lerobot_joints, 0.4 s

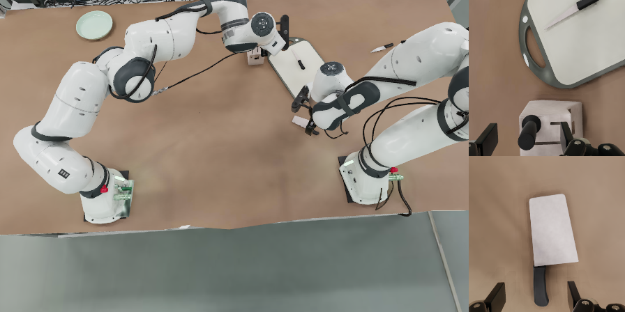R joints 28 -11 18 -174 13 156 -20, 187 -351 37, -10 -7 -99, 81 -58 -4, 66. L joints -43 59 -25 -58 60 132 8, 556 -166 158, 56 -16 -82, -83 -1 -56, 66. Camera -286 18 1078, 33 -2 -94, -7 -100 0
{"right_j1.pos": 28.2, "right_j2.pos": -10.6, "right_j3.pos": 17.9, "right_j4.pos": -174.0, "right_j5.pos": 12.8, "right_j6.pos": 156.2, "right_j7.pos": -19.7, "right_grip.pos": 75, "left_j1.pos": -42.5, "left_j2.pos": 59.4, "left_j3.pos": -24.6, "left_j4.pos": -58.0, "left_j5.pos": 59.6, "left_j6.pos": 131.7, "left_j7.pos": 7.5, "left_grip.pos": 74}

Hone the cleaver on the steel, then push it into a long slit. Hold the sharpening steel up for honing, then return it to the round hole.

{"right_j1.pos": 26.7, "right_j2.pos": -4.9, "right_j3.pos": 18.0, "right_j4.pos": -173.6, "right_j5.pos": 10.5, "right_j6.pos": 161.2, "right_j7.pos": -19.0, "right_grip.pos": 74, "left_j1.pos": -43.2, "left_j2.pos": 60.8, "left_j3.pos": -24.2, "left_j4.pos": -55.8, "left_j5.pos": 59.5, "left_j6.pos": 130.5, "left_j7.pos": 7.2, "left_grip.pos": 74}
